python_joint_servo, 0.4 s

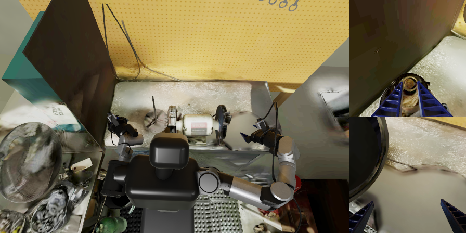R joints 59 -86 -56 -89 33 -59 19, 337 -501 175, 66 42 -62, 53 -85 -1, 103. L joints -11 15 -8 -143 -38 98 48, 397 366 132, 69 62 -39, 68 -73 4, 24. Camera -156 -41 1256, 46 0 -89, 3 -100 2
right.servo_j([1.038, -1.498, -0.985, -1.557, 0.581, -1.025, 0.338])
right.gripper.move(0.103)
left.servo_j([-0.200, 0.260, -0.144, -2.489, -0.666, 1.713, 0.845])
left.gripper.move(0.024)

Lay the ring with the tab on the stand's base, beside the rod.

left.servo_j([-0.259, 0.260, -0.173, -2.448, -0.724, 1.716, 0.839])
left.gripper.move(0.017)
